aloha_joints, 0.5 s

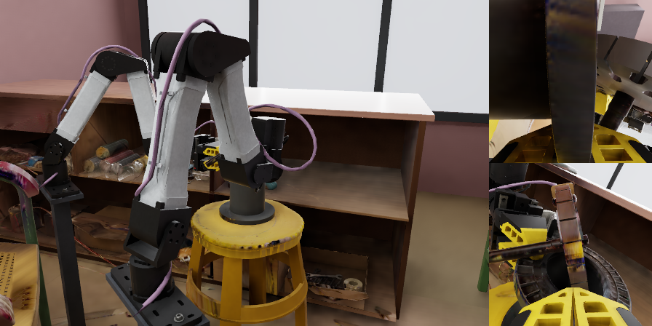R joints 14 105 33 64 -52 -30, 356 -91 195, 41 91 -9, 85 -34 40, 0. L joints -25 125 45 77 50 -88, 351 2 157, 24 -97 -3, 1 -3 100, 13. Camera -211 -828 453, 58 76 -29, 80 -60 0
[-0.445, 2.177, 0.777, 1.349, 0.880, -1.530, 0.14, 0.236, 1.840, 0.584, 1.113, -0.911, -0.525, 0.00]

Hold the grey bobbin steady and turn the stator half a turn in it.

[-0.444, 2.175, 0.769, 1.340, 0.863, -1.539, 0.00, 0.241, 1.697, 0.604, 0.945, -0.909, -0.545, 0.00]
